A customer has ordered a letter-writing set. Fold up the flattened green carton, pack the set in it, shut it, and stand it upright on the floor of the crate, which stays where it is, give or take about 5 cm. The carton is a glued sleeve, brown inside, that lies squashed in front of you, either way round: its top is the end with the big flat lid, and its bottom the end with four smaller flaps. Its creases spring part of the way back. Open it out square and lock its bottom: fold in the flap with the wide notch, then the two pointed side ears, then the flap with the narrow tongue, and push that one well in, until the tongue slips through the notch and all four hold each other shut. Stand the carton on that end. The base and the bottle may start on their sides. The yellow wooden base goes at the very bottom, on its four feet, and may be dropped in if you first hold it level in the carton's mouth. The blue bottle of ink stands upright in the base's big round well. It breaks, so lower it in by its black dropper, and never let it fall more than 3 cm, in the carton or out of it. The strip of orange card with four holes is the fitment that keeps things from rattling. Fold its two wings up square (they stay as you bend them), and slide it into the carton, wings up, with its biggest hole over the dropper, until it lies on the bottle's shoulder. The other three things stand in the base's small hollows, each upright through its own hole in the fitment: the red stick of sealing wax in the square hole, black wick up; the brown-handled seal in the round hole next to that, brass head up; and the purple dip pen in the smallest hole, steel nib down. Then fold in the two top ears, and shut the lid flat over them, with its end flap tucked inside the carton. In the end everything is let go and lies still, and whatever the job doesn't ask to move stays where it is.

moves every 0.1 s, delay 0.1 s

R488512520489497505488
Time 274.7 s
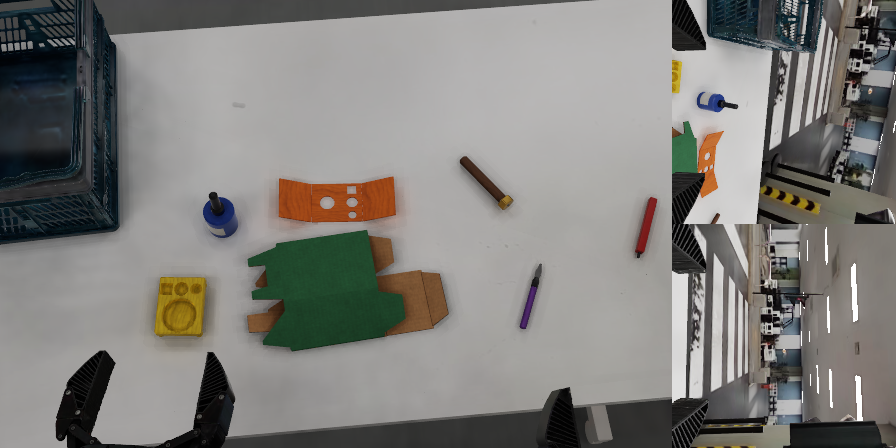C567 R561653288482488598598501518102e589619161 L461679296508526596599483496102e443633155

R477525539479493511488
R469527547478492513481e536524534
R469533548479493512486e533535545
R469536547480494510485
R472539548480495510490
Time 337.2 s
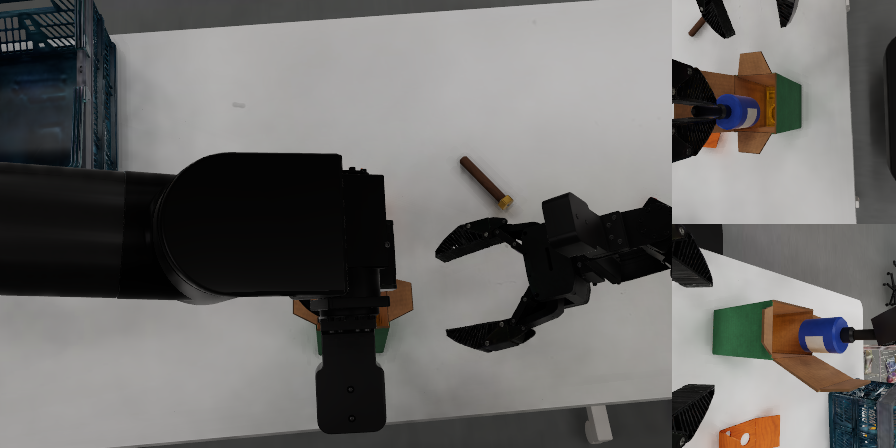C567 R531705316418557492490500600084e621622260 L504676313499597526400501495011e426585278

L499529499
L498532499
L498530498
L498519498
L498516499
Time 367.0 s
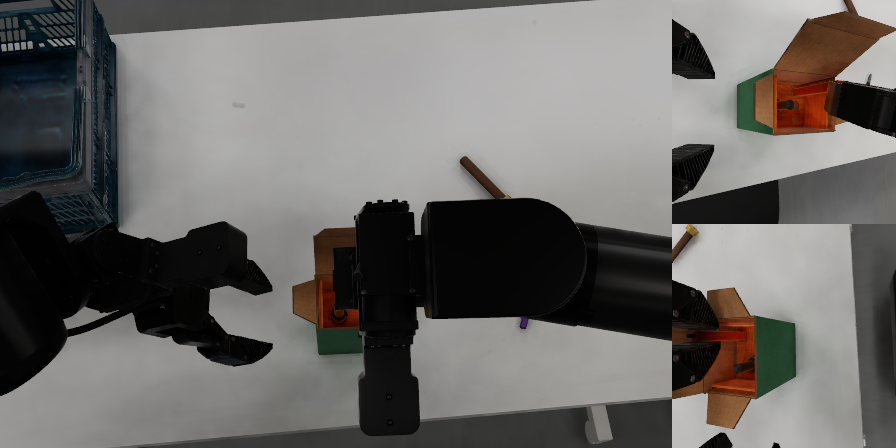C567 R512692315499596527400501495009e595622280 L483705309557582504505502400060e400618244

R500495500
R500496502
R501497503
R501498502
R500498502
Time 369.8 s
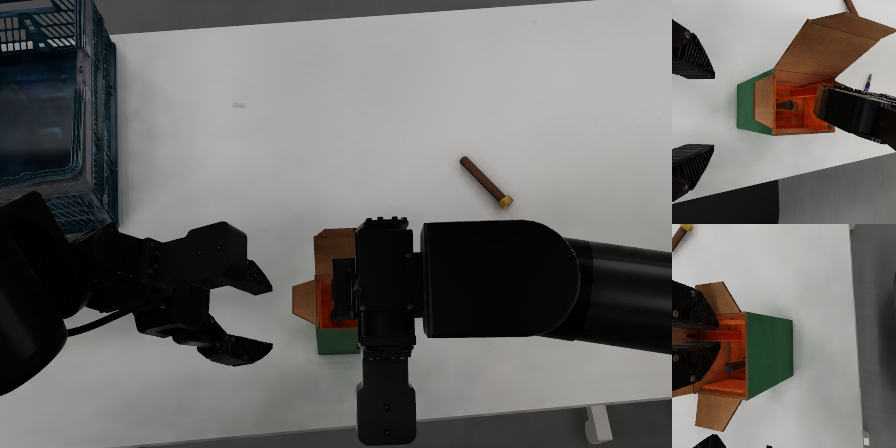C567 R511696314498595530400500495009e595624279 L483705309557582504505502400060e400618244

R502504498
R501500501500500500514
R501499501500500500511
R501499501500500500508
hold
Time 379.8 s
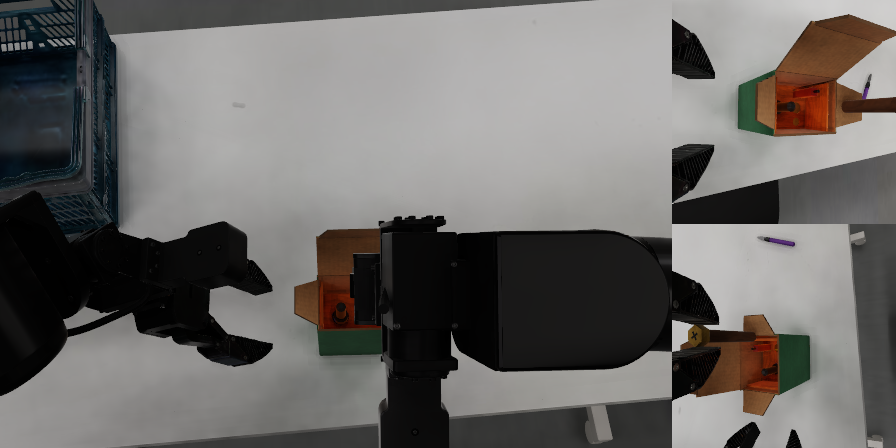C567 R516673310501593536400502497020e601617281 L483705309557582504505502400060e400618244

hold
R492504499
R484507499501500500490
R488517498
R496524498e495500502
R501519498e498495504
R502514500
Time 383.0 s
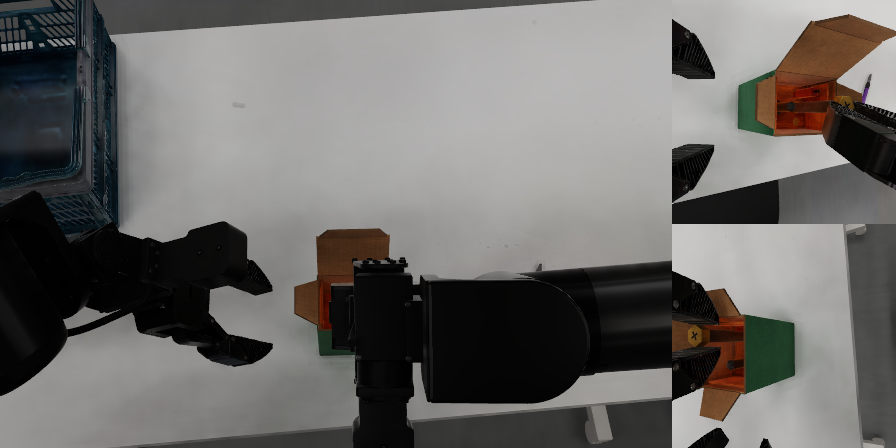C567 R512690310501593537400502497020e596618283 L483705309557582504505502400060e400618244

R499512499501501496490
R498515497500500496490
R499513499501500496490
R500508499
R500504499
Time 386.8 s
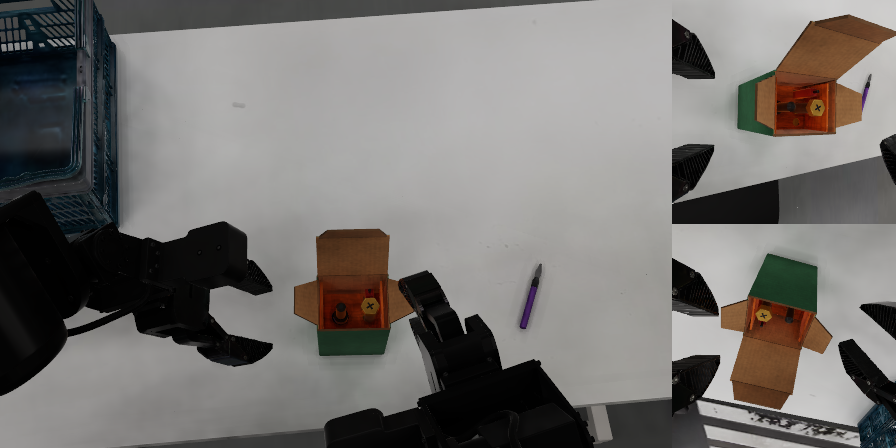C567 R524683308481571568479429568035e606641248 L483705309557582504505502400060e400618244

R521517489499529526500
R521515491501529527500
R523516492503532529500e478503383
R530519492503536531500e466492377
R539524492503537530505e461481393
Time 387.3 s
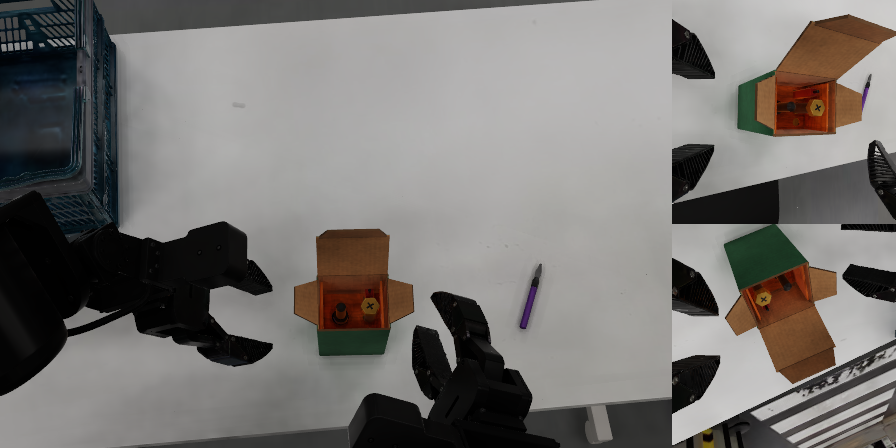C567 R529688306485558580545432558035e599648210 L483705309557582504505502400060e400618244

R541525493504533525505
R535525494507530524505
R530525494508529525500
R530528493510528524500e484497490
R528527495512528523500e490506506
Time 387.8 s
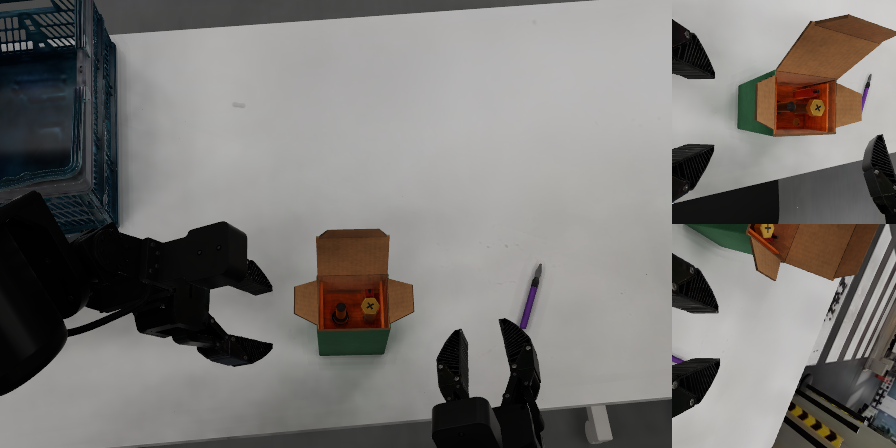C567 R544698304508542591593465508041e580641178 L483705309557582504505502400060e400618244

R526531498515525522500
R524532501517525522500
R525539506510516513500e489523537
R520541512503506504500e506521540
R511521511
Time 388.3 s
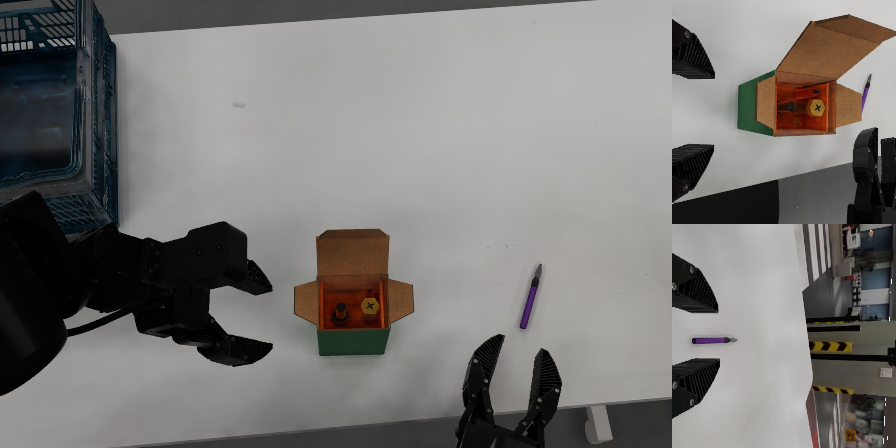C567 R557713304532526591594500467041e573648187 L483705309557582504505502400060e400618244

R500507503
R498501499
hold
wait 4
R501508506500500500493
R503516512500499500493
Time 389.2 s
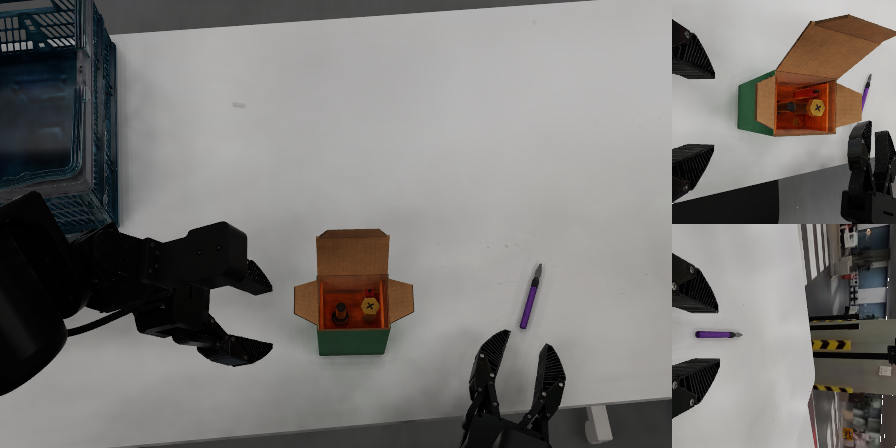C567 R559717307532526591594500467040e575651194 L483705309557582504505502400060e400618244

R504516515500499500489e507509526
R505513514500500500492e510508527
R501507514500499499495
R500505511
R503504510
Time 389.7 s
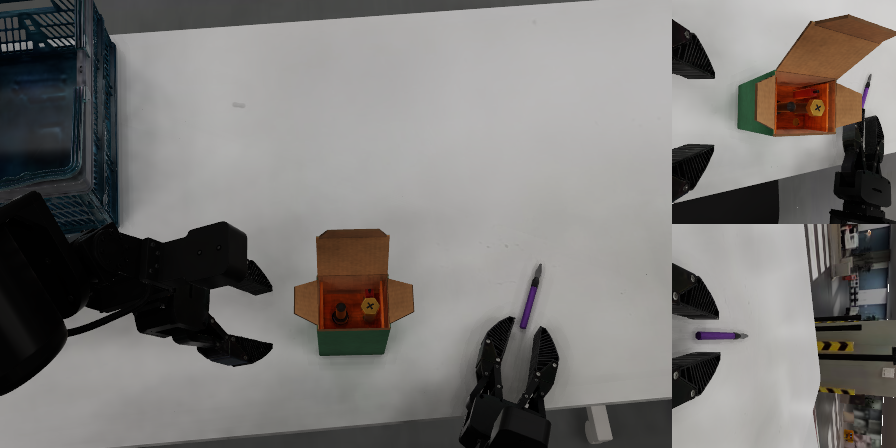C567 R561723313532526591594500467029e577654204 L483705309557582504505502400060e400618244

R503504510e512503519
R503502506e512502516
R499501503
R497502498
R499502499
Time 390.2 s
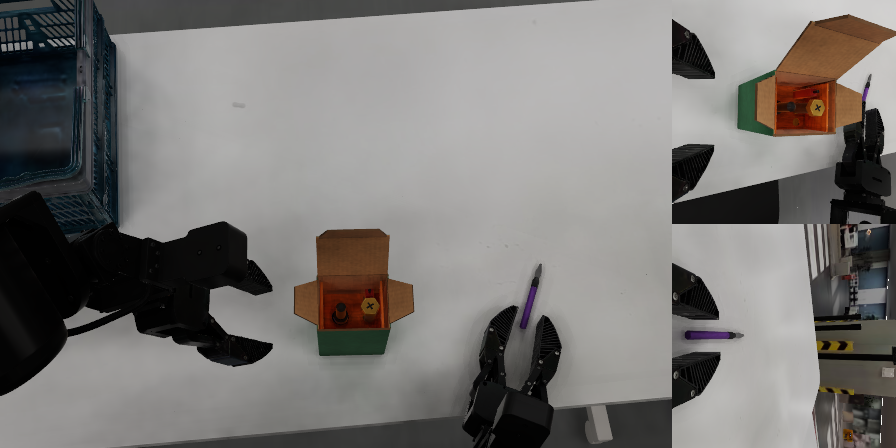C567 R562724316532525591594500467029e579655209 L483705309557582504505502400060e400618244

R499502499
R499502499
R499501499
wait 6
R500501499500500500471
R500501499500500500471
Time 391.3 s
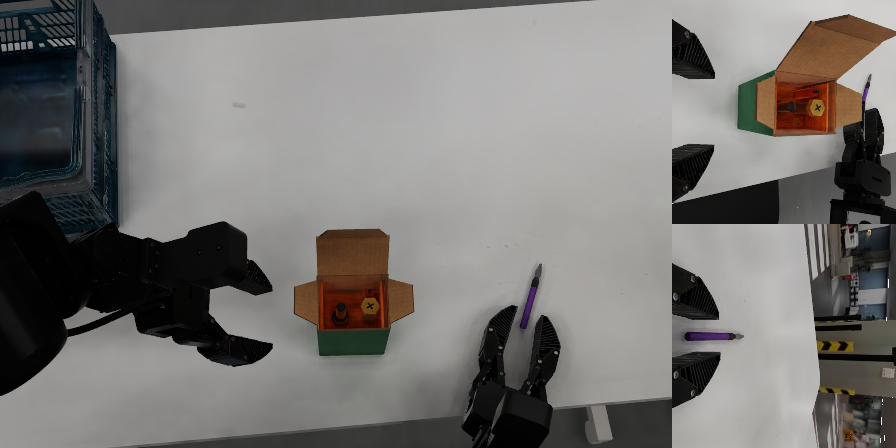C567 R562724316532526591594500467025e579655209 L483705309557582504505502400060e400618244

R502501499500500500480
R503501500500501500494
R503501500500501500494
R502501500500500500494
R502501500
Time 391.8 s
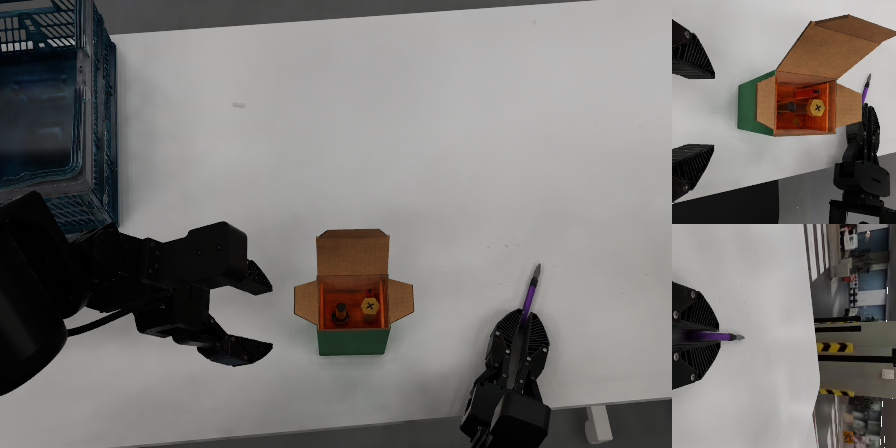C567 R561724316531525591595500467007e579655209 L483705309557582504505502400060e400618244

R502501500
R502501500
R502501500
R502501500
R502501500
R502501500
R502501500
R502501500
R502501500
R502501500
R502501500
R502501500
R501489501495491496494
R499478503491482492494
R496466503491475488494
R489458506492471487494
R489457505494468483494
R487456505496465481494
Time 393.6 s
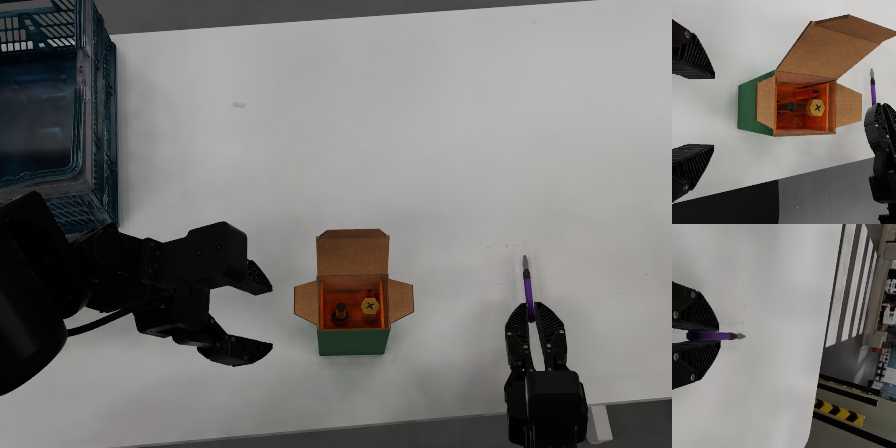C567 R561714316502540592597477508007e609642207 L483705309557582504505502400060e400618244

R487458505498465480494
R487459505501466479494
R486461504504466477494
R485463502505467477494
R483465501507468476494
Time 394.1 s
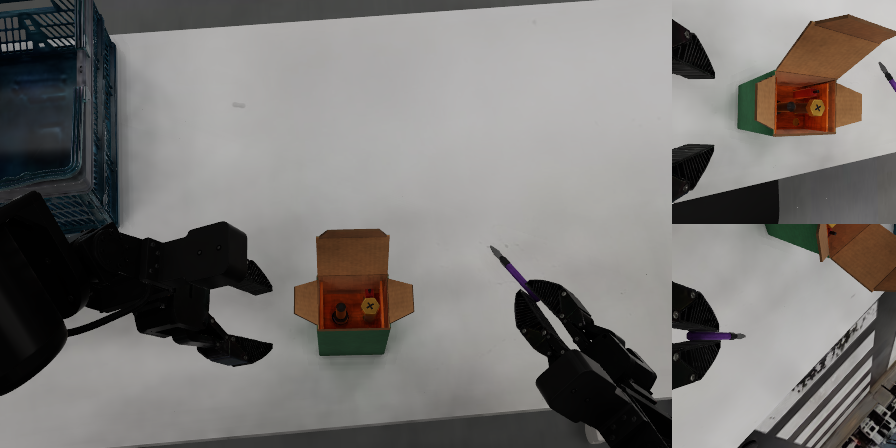C567 R556698316467551579558445560007e634618223 L483705309557582504505502400060e400618244

R483466501508468475494
R483468499508469475494
R484468499509470474494
R483471498508471473494
R482472498507472473494
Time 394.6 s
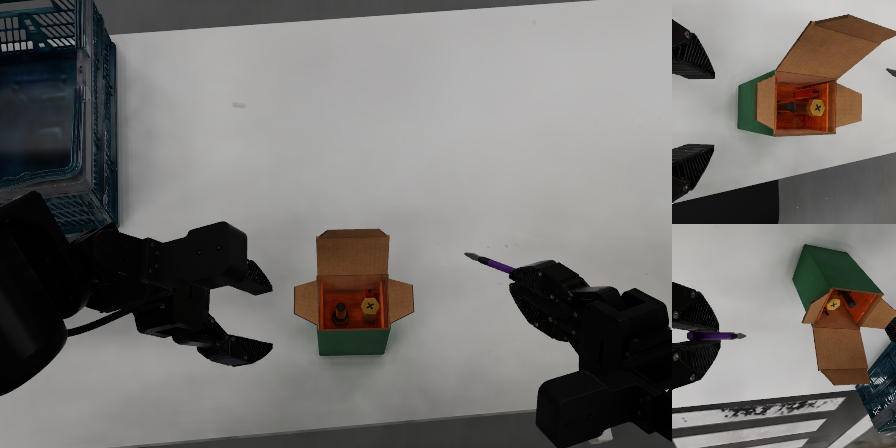C567 R550684315455565562486427567007e640602235 L483705309557582504505502400060e400618244

R482472498507472473494
R482473497506472472494
R481474498504472471494
R479474499503472471494
R480474502501473472494
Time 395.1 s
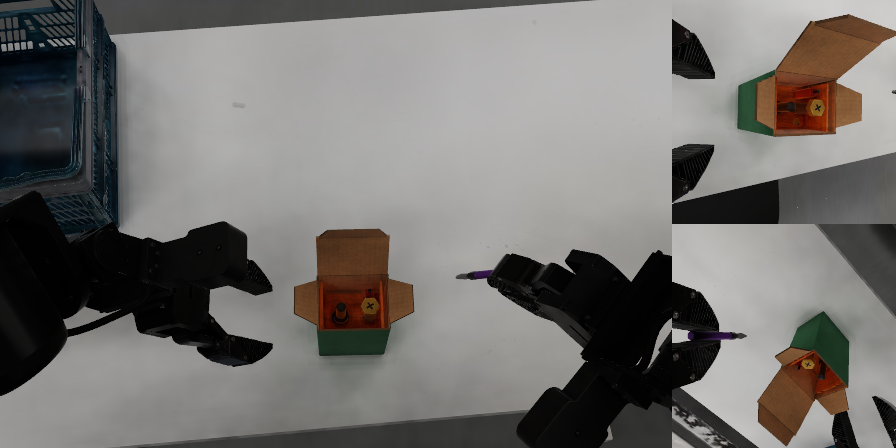C567 R543675312469585544422452540007e636606244 L483705309557582504505502400060e400618244

R479474501499473471494
R476474501496473471494
R471475499494474472494
R456487495498485485494
R443499489501495497494
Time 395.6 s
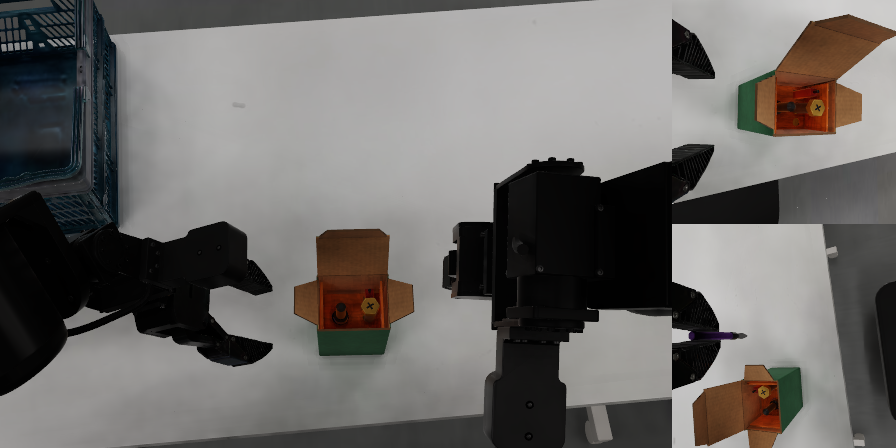C567 R532665309500597526400500501007e613620269 L483705309557582504505502400060e400618244

R459518486e470495523
R475527493502498499494e482498512
R491519498
R496504499
R499497503
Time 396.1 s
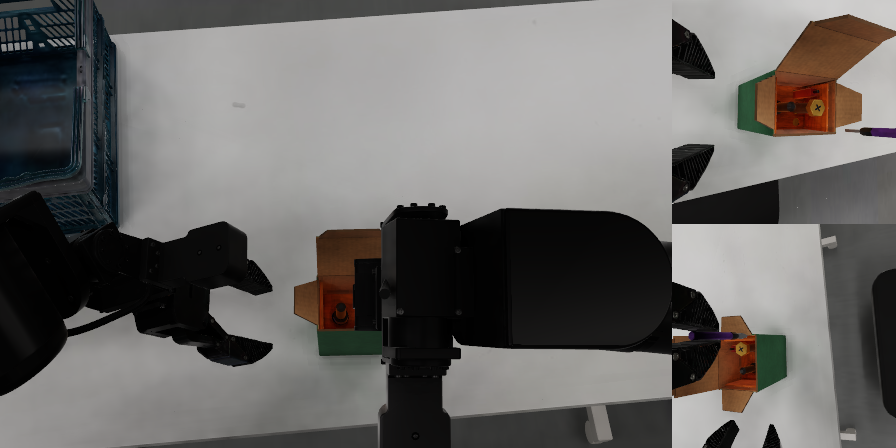C567 R517673304501597526400501499007e601621279 L483705309557582504505502400060e400618244

R498497502
R498497502
R499497502
R500498501
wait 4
R493507501500499500494
R485513502500498501494
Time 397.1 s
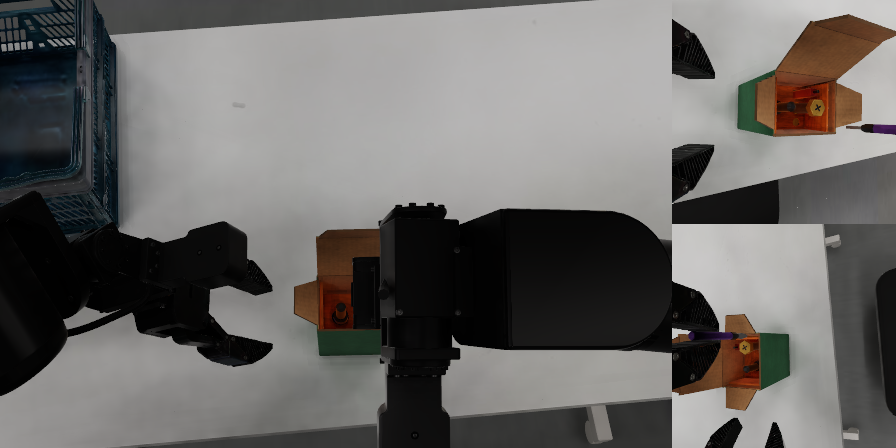C567 R516673305501596527400501498007e600620279 L483705309557582504505502400060e400618244

R488523500
R496530499e498498502
R500522497e500493505
R503517500
R501519501
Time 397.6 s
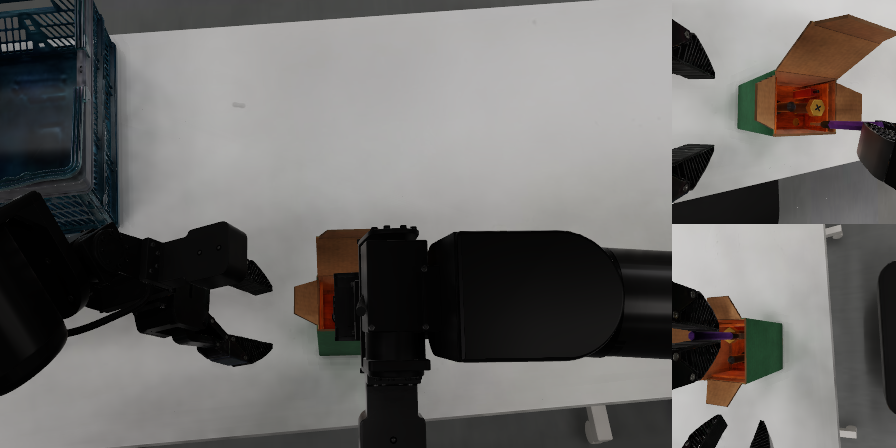C567 R512683306499596527400500496007e598621280 L483705309557582504505502400060e400618244

R502518499
R501515498
R500514499e498497503
R500513497e498496504
R500506500
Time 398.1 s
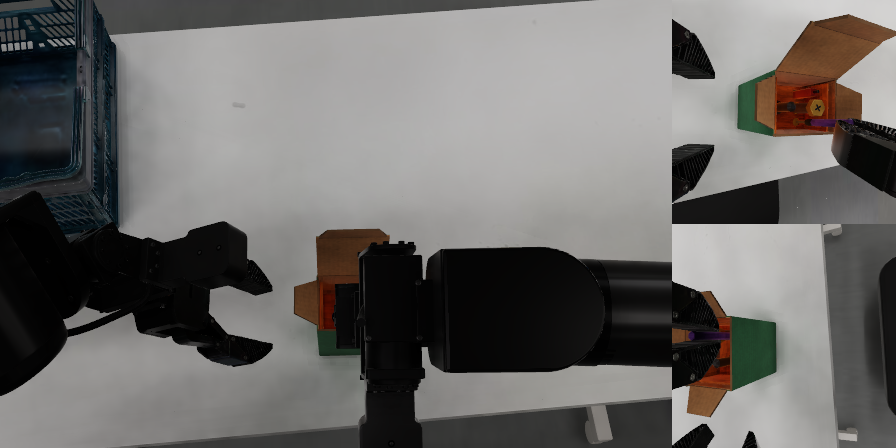C567 R512690306499596527400500496007e598621280 L483705309557582504505502400060e400618244

R500506500
R499507500
R499508499
R499509498
R499508499
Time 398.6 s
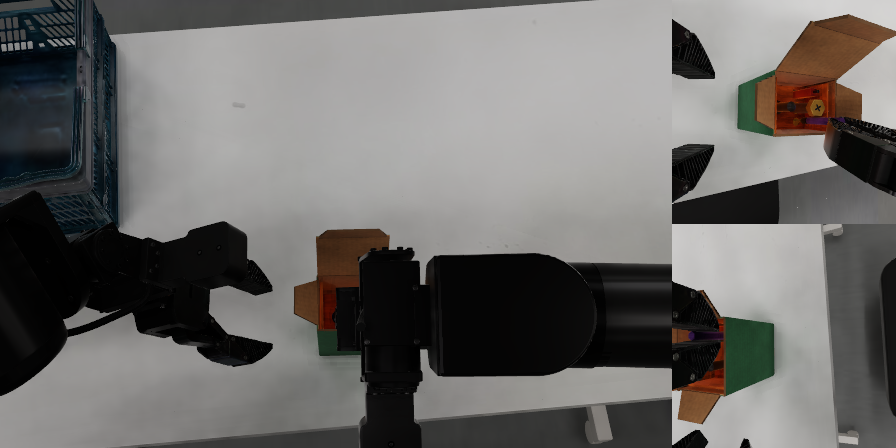C567 R513693306500596527400501496007e598621280 L483705309557582504505502400060e400618244

R499505498e498498503
R499502498e498497503
hold
hold
hold
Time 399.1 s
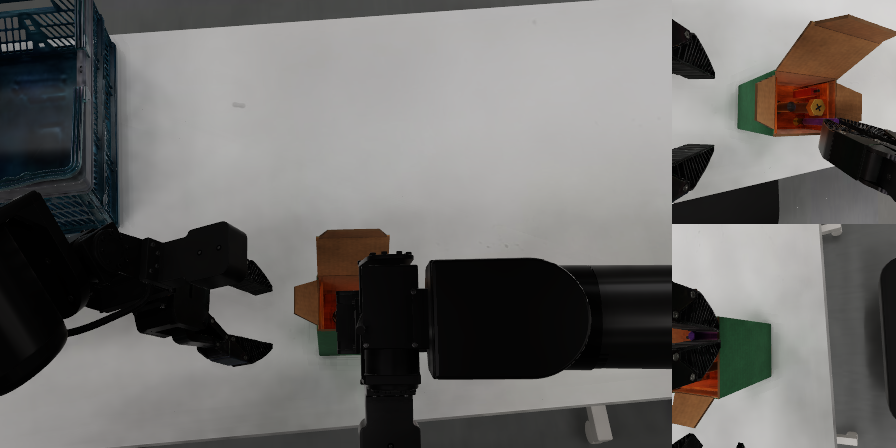C567 R513695306500596527400501496007e597621280 L483705309557582504505502400060e400618244

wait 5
R499504500500500499494
R498507500500499498494
R500506500501499498514
R501503500501500499511
R501501500500500500508
hold
